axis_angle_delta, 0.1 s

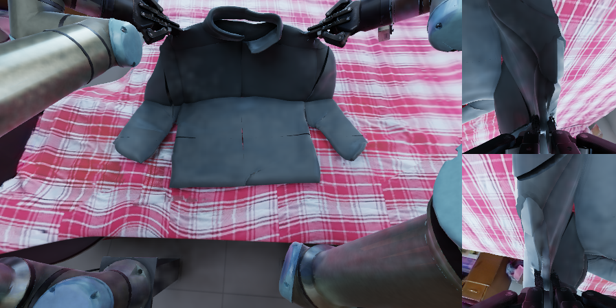R 652 -209 308, 30 72 -62, -95 19 -24, 9. L 643 164 318, 34 -71 -62, 94 23 26, 9. Camera 127 10 695, 39 0 -92, 2 -100 1

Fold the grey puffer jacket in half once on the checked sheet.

right position: -6.9 -0.1 -0.7; rotation: -0.03 -0.58 0.82 8.0; gripper: 0.0
left position: -7.0 -0.3 -0.4; rotation: 0.09 -0.56 -0.83 8.0; gripper: 0.0
